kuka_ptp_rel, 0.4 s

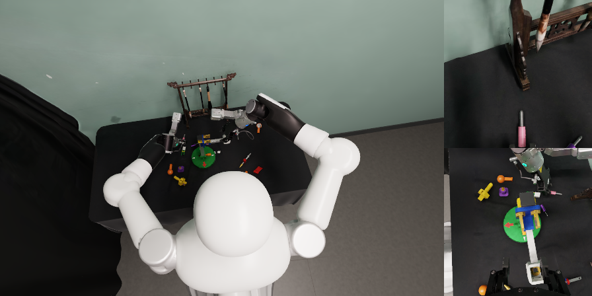R joints 113 29 -114 -76 70 32 52, 497 -16 286, 5 57 -82, 100 -9 0, 44. L joints -79 32 108 -57 -105 33 10, 624 225 37, 49 -14 -86, -28 -96 0, 21. Camera -40 21 1267, 43 -2 -90, -10 -99 -2

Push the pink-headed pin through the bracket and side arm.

R: GRIP(45.3)
L: PTP_REL {A1 1.19, A2 -2.28, A3 0.40, A4 3.94, A5 0.68, A6 -0.59, A7 -1.97}
L: GRIP(20.8)
